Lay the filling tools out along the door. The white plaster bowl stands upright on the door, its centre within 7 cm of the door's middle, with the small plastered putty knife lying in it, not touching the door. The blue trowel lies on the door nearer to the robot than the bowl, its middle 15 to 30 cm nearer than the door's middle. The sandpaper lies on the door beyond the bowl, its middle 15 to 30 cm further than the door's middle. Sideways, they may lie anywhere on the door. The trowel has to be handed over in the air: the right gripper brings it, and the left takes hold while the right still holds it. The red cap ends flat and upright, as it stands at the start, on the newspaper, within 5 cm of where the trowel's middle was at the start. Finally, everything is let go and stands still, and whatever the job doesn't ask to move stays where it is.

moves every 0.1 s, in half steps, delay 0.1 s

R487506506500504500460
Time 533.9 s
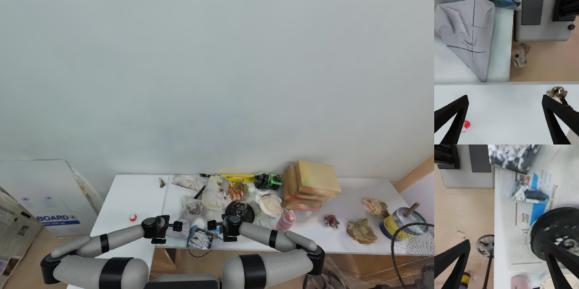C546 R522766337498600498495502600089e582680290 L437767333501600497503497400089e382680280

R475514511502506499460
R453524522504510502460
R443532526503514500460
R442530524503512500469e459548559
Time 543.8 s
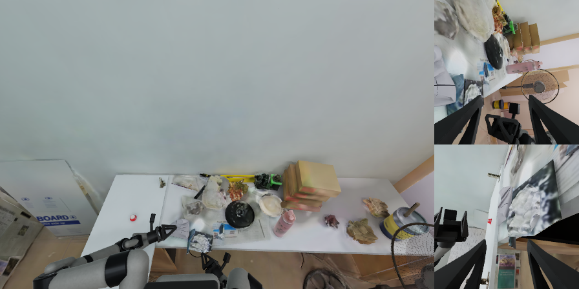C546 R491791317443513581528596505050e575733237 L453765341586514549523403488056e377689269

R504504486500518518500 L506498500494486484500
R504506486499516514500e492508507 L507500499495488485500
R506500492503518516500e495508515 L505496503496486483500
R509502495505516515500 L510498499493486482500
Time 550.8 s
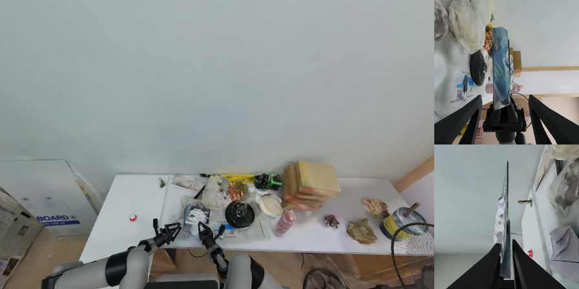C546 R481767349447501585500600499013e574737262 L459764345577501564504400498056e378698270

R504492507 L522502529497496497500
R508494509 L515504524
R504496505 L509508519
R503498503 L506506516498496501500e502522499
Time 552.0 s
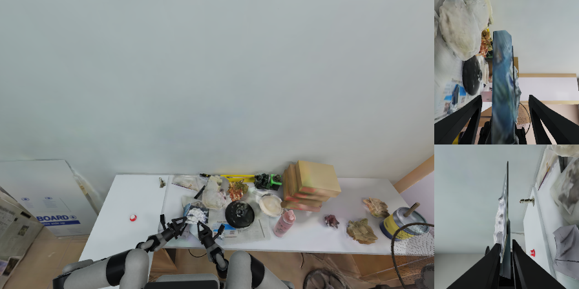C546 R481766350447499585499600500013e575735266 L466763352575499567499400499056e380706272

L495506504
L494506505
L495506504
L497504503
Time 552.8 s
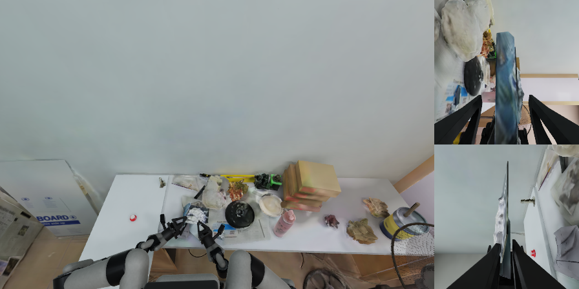C546 R481765350447499585500600501013e575734268 L466764352574500567500400500056e380707272

hold
hold
L498500501500500500460
L498500501500500500460
L500500500500500500460
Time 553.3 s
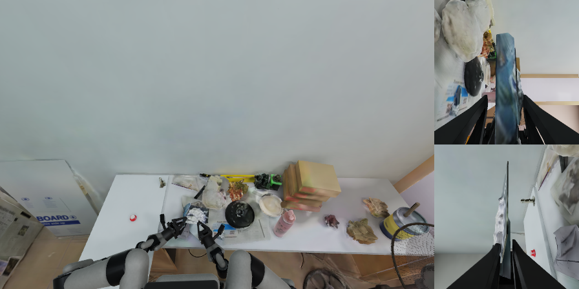C546 R481766350447499585500600500013e575734268 L466764353574500567500400500024e380707272

L502500499500500500477
L502500499500500500477
L502500499500500500477
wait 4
R500500500500498500540
R500500500500498500540
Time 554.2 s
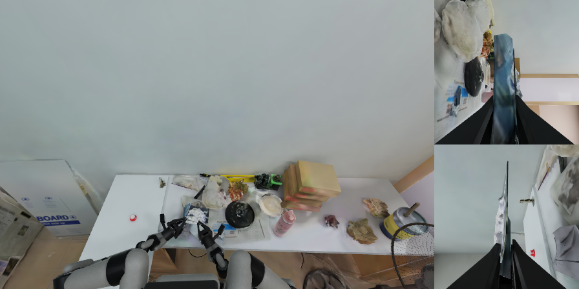C546 R481766350447499585500600501020e575734268 L465764353574500567501400500023e380707272

R500500500500498500534
R497502497497498500514
hold
hold
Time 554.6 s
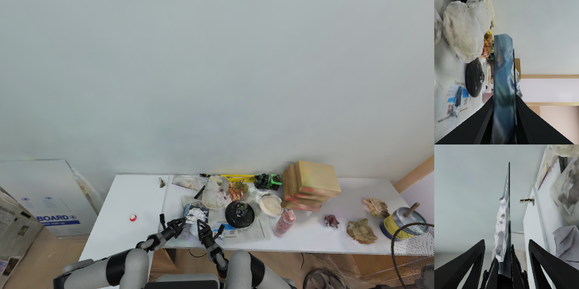C546 R481766350447499585500600501053e576733268 L465764353574501567501400500023e380707272

hold
hold
R516500488
R530500477
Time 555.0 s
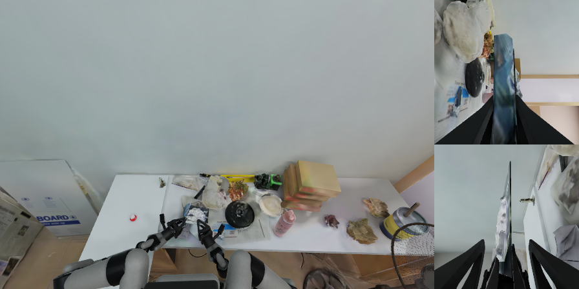C546 R482765349446500584500600500053e577731268 L465764353574501567501400500023e380706272

R542506469500494494500 L490500495
R548510469499488490500 L481500490498500501490
R538508486498478483500e539410530 L459498480497500503490
R521506500497470479500e528414542 L445496470495500504490
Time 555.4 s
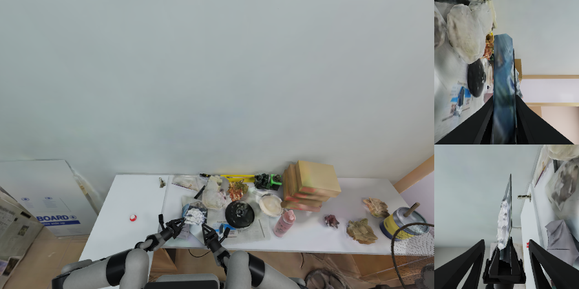C546 R488766344441503581503600499053e583722268 L463765352574502568502400501023e379704271

R515498514500468479500 L437496464494500505490
R516506513499472477500 L434494467495500504490
R514508507498482483500 L455492478
R514508507498482486500 L455494478497500503490
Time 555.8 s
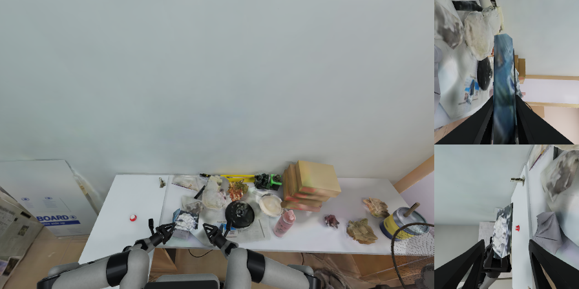C546 R490766345425513565517598501053e587708275 L449766345573509568507400505023e377692267

R514510507497476481500 L447494472495500504490
R515506511500482484500e500464521 L452494478
R512504511500482484500e499466520 L450494479498500504490
R511506506498474483500 L445494473495500504490
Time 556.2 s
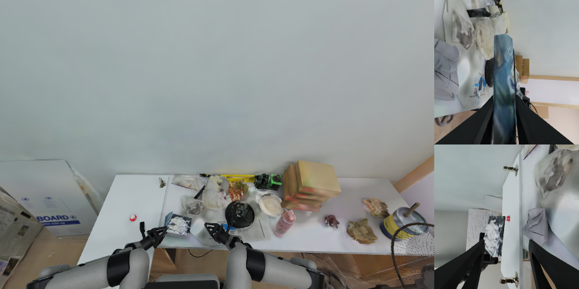C546 R493768344418523553528596501053e588701278 L441765340573512567509401507023e377684265

R508498512501482486500 L451496477
R512502514501482486500 L445498479497500505490
R508508503497474484500 L442494473497500503490
R510506512500482484500 L455494478
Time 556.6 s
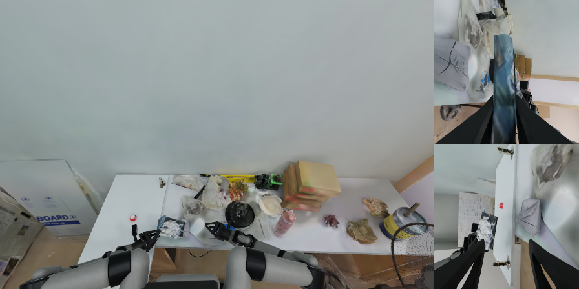C546 R495769345413533538537593504053e587698281 L431765335573516566512401511023e377678263

R506500513503482485500 L448498476497500505490
R507506505498474483500 L444496469495502507490
R511504509501482486500 L455494475
R507500515501482486500 L446496478497498505490
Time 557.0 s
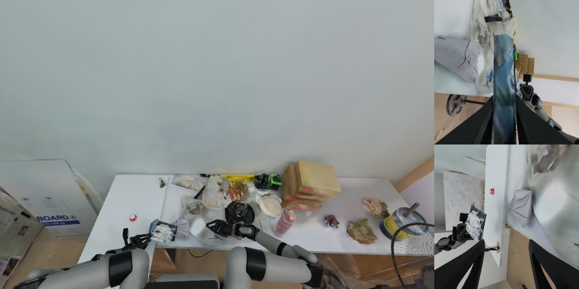C546 R496769346412540526544589509053e586697283 L422765330572521566516402514023e378673262

R508508506498474483500 L444496472497500503490
R509504513501480486500 L458496476
R507500515501482486500 L448498473497500505490
R509506508498476483500 L447496469495500504490
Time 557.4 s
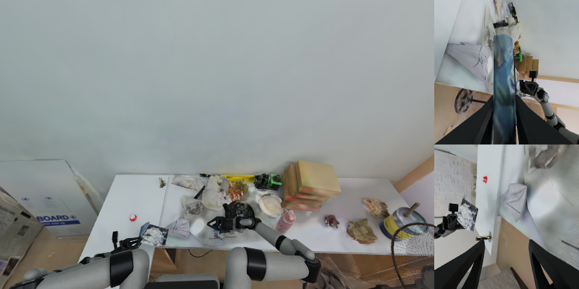C546 R498769346414549512550585514053e585698287 L412765326571525566519403516023e379669261

R508504512502482487500 L452498475495500504490
R506502513502480487500 L449498475494500505490
R508506506498474483500 L447496469495500504490
R506502513501482486500 L454496477
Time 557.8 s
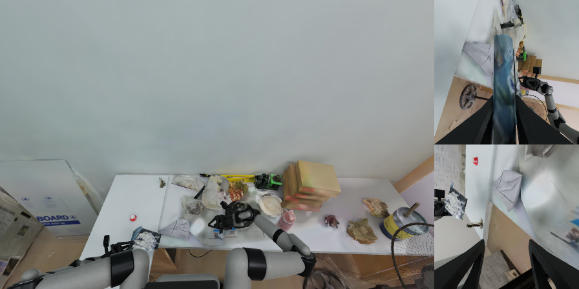C546 R500771346419558497556580522053e582700292 L402765320570529565521404520023e380667261

R503498516502480487500 L448498476497500505490
R511506509498474483500 L447498472495502504490
R505502512500482487500 L455498478
R499496514501480489500 L452504475497500505490
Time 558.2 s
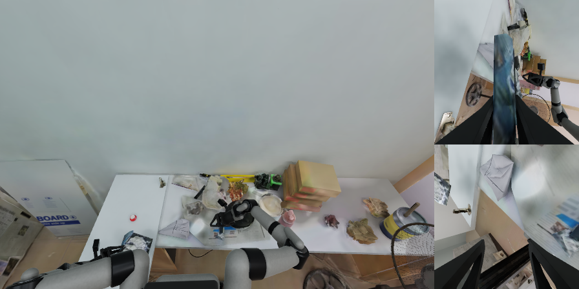C546 R502771348428567484561573531053e578701299 L390766314569535564526406523023e380666261

R508504509498472483500 L450512472497500503490
R503502513501482489500 L460510479e496514495
R498498513501482492500 L465518478497500503490
R507504508498476486500e466482537 L466526479498502501490
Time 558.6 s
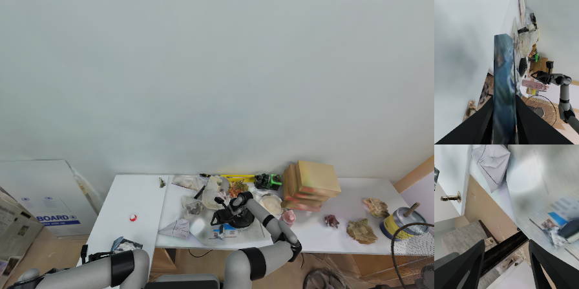C546 R504772348438573472562568539053e573701305 L381769308567539563529408527023e380668261

R504502510500482487500e471474533 L470518486
R498494510503484495500 L473524478498500501490
R501500507506484498500 L473526481498502501490
R504508499505486496500 L469528479
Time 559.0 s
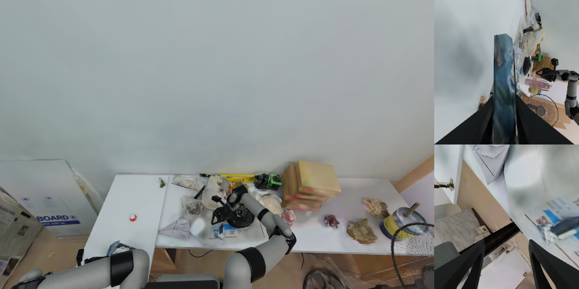C546 R505772351447578466561563549053e569698309 L374775304567542562531409528023e378673262

R500506497500490497500e489476509 L482516489
R494502500504494505500e497474503 L495518497
R492498509511498509500 L498520501
R497500505509498508500 L498518501500500500490
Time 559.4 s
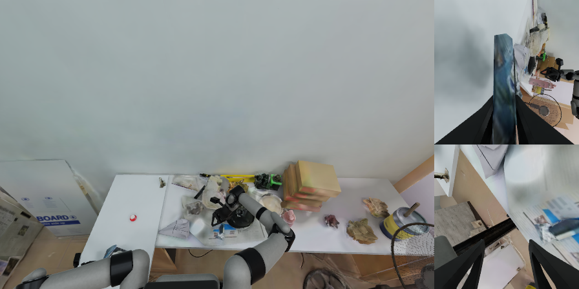C546 R504773350447578465557563553053e568696309 L372779302567542561531409529023e377677263

R500504497505498506500 L499516498
R497506497505498506500 L494514500
R500508497504498505500 L493512501
R502508496504498505500 L496510501
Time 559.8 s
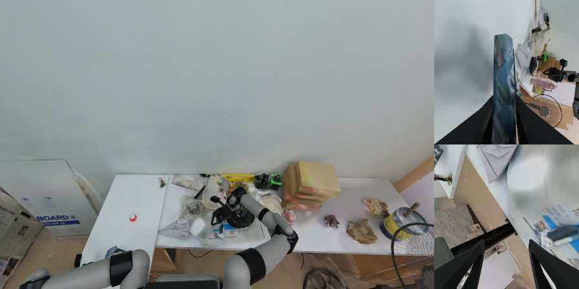C546 R504772350445577467554563556053e570695308 L371782301567543561531410530023e377680263

R499506496504498505500 L497508503
R499506496 L497508503
R497506497503498503500 L498508501
R499506498 L498504501
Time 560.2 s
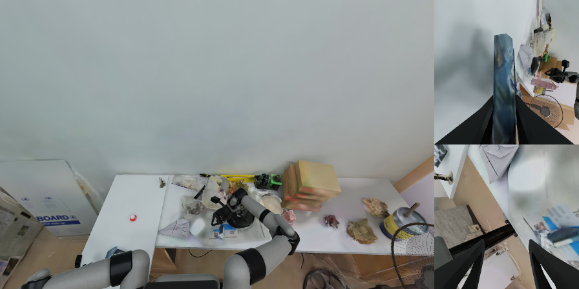C546 R504772350443576468552563557053e571695307 L371784301566543561531410530023e377682263

R500506497
R500506497 L497498503
R499506498 L498498504
R499504498 L498498504
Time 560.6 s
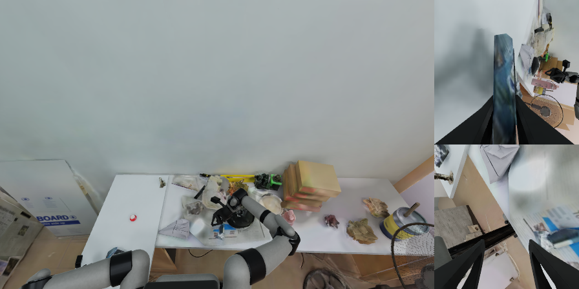C546 R504773350443576469552563558053e571695307 L371784301567543561531410530023e377682264

L497498503
hold
hold
hold
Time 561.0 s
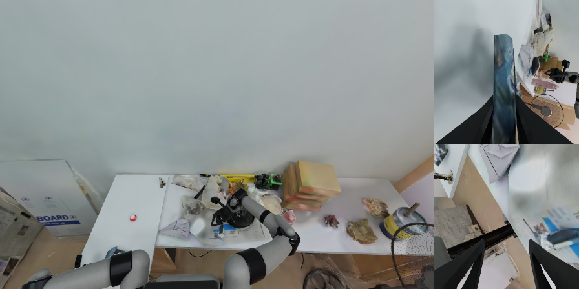C546 R504773350443576469551563558053e571695307 L370784301567543561531410529023e377683264

hold
L501500502500500500540
L501500502500500500540
L501500502500500500539
L500500500500500500518
hold
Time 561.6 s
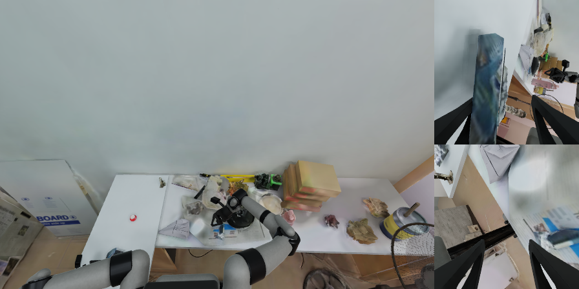C546 R504773350443576469551563558053e571695307 L370784301567543561531410529065e377683264

hold
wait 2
R501502502503494500500 L495504494
R503504500506488500500 L489506491498500501500
R504504502510476499500 L478516477495500507500
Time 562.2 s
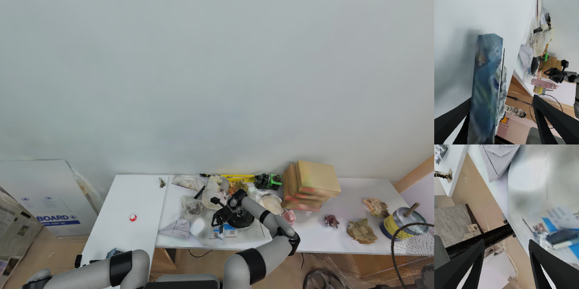C546 R504775349444576467549562561053e571694307 L370785301567543561531410529067e376683264

R504500505516468500500 L467522468492500509500
R507500508517466498500 L463522463492502509500
R501500504517464498500 L467516468492502509500
R503502503516466500500 L484478482497508515500
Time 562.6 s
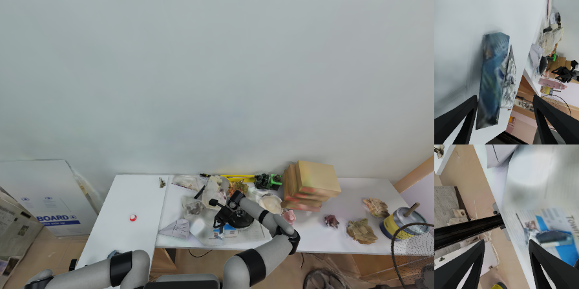C546 R507776349454581464533554577053e571692307 L363788295564550558537413533067e377683263

R501500504516466500500 L496444493501514523500
R501500504510478499500 L492448497500510518500
R498500504511478501500 L484446503501510523500
R501502504516470500500 L497442505501516526500
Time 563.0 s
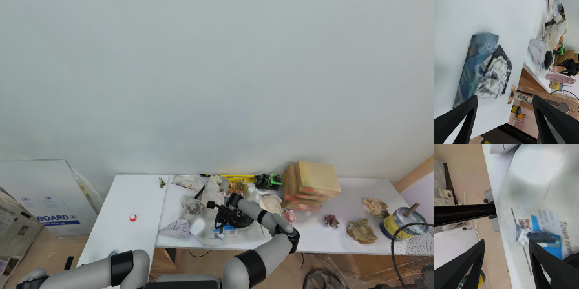C546 R507777350460584463519547586053e570690307 L363779295563555555548417528067e378674262

R505504503517464498500 L507450518501518526500
R507502505517464498500 L496460530503518531500
R507502505516464500500 L503484540504518529500
R505502503516466500500 L507498554505518527500
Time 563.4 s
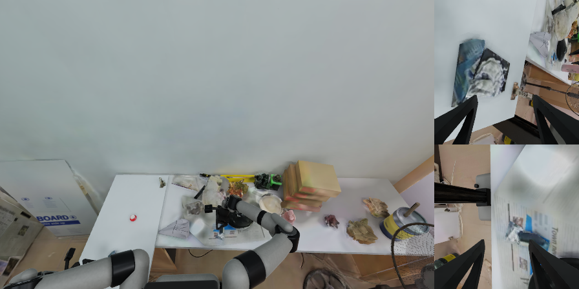C546 R508779350470588464496537593053e570688307 L365771299559565548565427520067e381663260

R508504506516466497500 L510508560504518529500
R507504505516464497500 L514512559502518527500
R508504506517466498500 L513514560504518526500
R507504505517466498500 L514514559504518526500
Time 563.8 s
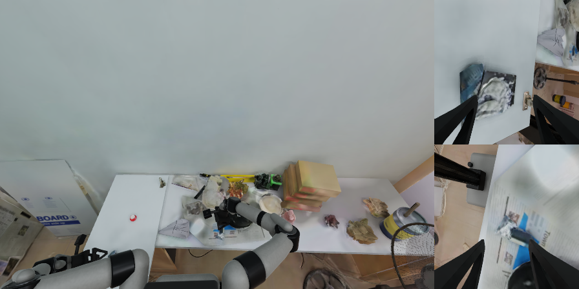C546 R509781350481593468469525592053e570687307 L367773312551576541581442506067e382662260

R508504506517466498500 L514514559504518526500
R509504508517466498500 L514514562504518526500
R509504508517466498500 L514514562504518526500
R508504506517466498500 L516516558501518526500
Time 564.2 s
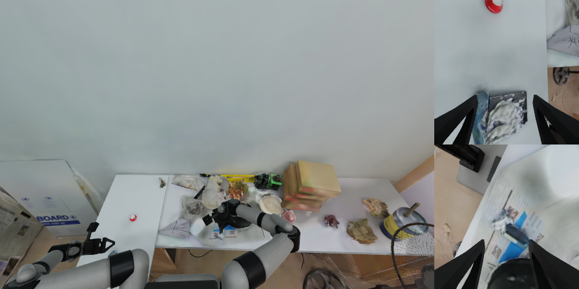C546 R510782350488596474449517584053e570686306 L369774324543582539590456494067e380664261

R509502508517466498500 L516516558502516527500
R508502509518466500500 L517514559504516526500
R508504509518466500500 L518516558502518524500
R508504506517466498500 L515516561504518526500
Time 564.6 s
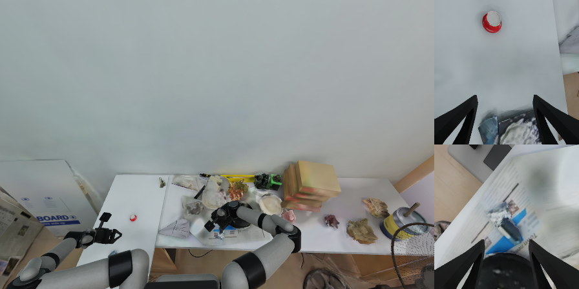C546 R512784350495599484427507568053e570684306 L372777338530588535595476479067e378670264

R507504508517468498500 L514514556504516523500
R505502509516474500500 L514514544501514520500
R504500507511480501500 L512512535502510517500
R502498506506490500500 L506508519501506510500
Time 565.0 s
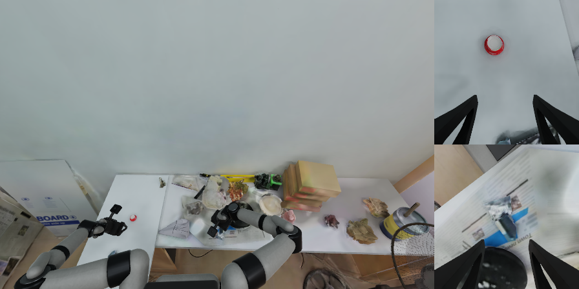C546 R513785350498600493415502552053e570683305 L374779348521591535594490469067e377676267

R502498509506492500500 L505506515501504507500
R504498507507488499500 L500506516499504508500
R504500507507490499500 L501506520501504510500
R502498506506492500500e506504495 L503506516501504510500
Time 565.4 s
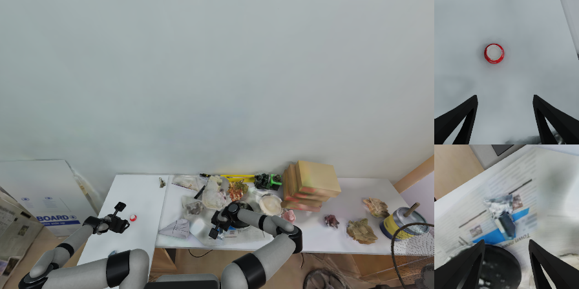C546 R513786350499600496412501547053e570683305 L376780351519592535594493465067e376679269

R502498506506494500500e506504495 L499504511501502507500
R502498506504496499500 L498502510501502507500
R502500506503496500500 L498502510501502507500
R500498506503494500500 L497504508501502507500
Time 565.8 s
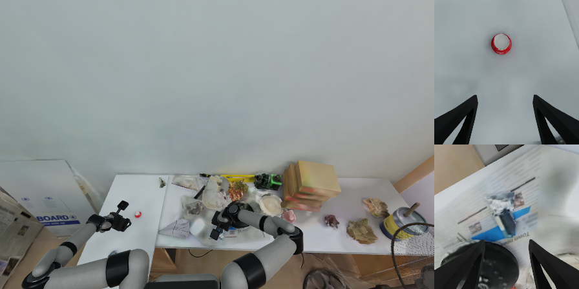C546 R514786351500600498410500543053e571683304 L377781353517592534593497463067e376682270

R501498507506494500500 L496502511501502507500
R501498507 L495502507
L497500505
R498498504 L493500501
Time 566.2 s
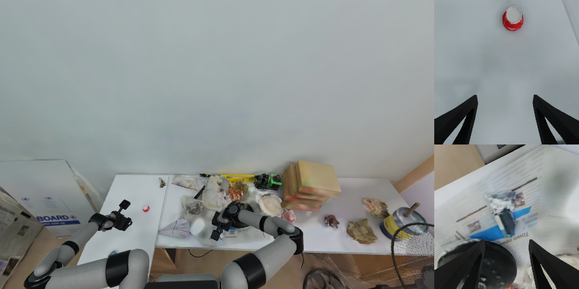C546 R514786351500600500408500540053e571683304 L377781355516593534592499461067e376683270

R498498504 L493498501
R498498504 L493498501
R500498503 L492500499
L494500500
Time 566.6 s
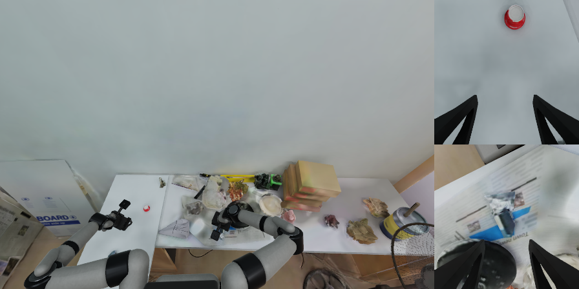C546 R514786351499600500408500540053e571683304 L377781355515593535592499461067e376683270

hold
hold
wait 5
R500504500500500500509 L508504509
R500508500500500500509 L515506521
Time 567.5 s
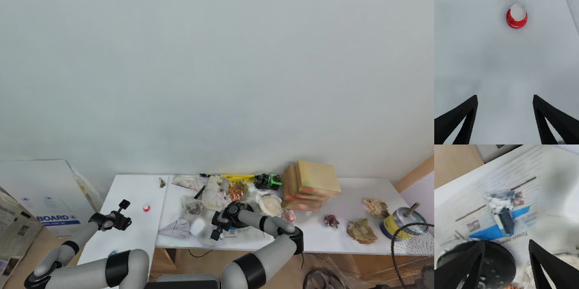C546 R514786351499600501408499540055e571683304 L376781355514593534592500462067e376684271

R502516499499500498505 L532510544
R502524499 L541512560
R503524497 L540510553
R499528496 L542512551
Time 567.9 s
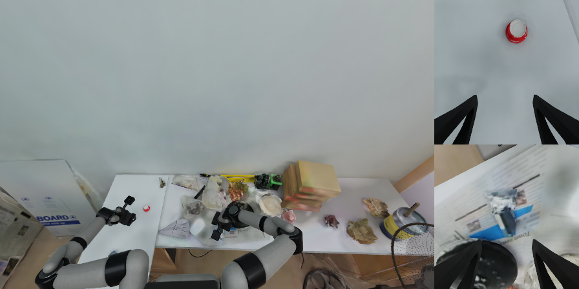C546 R515788351500600501408500540062e571685305 L383784364514593534592500461067e378693276

R502534499 L540514555
R505536496 L540510555
R502540496498502501500 L546520553
R500540497 L535530549
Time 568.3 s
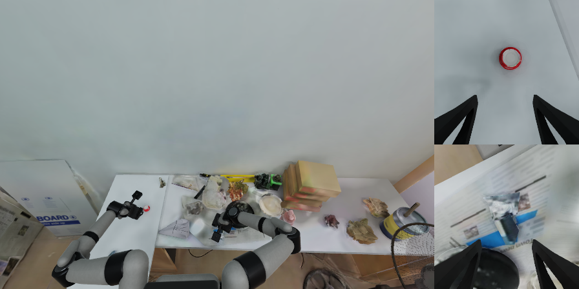C546 R515793351500600501408500540062e570688305 L387786373513593535592501462067e381701282

R502538496 L534530542
R499530498 L535528531499502493500
R497524500 L522524523
R497520500 L515524514
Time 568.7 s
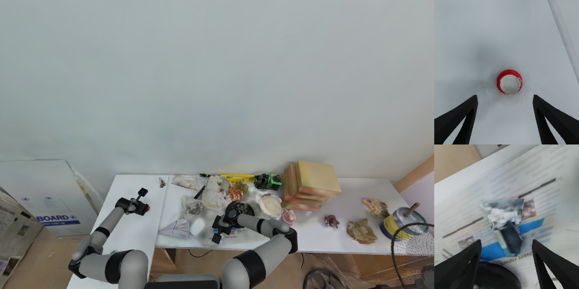C546 R516799351499600500408499540062e569691306 L391793380512593535593502462067e385709289

R497516500 L516518513
R500514500 L516514510
R500512503 L513512510
R500510503 L512510508
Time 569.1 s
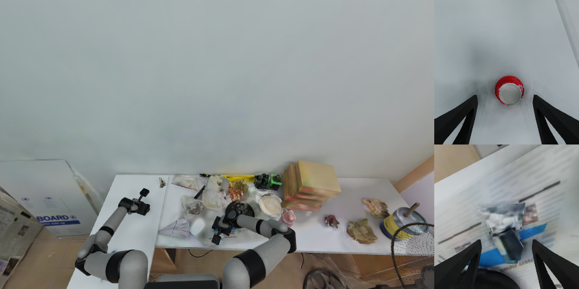C546 R516802351499600500408499540062e569693307 L392797382512593534593501463067e388711291

R498510501 L512508508
R497510500 L512508508
R500510500 L512508508
R500510500 L511508506
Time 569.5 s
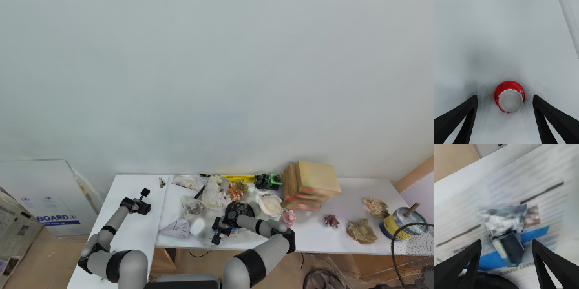C546 R515803350499600500408499540062e568694307 L392799383512593534593501463067e389713292

R501508502 L512504505
R498504501 L510500502
R498504501 L508498503
R498504501 L508498503
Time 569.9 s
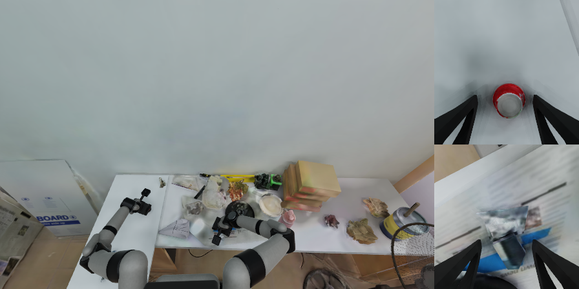C546 R516804350499600500408500540062e568694307 L393799383512593534593501463067e390713293

R498504501 L507498502
L506500500
hold
hold
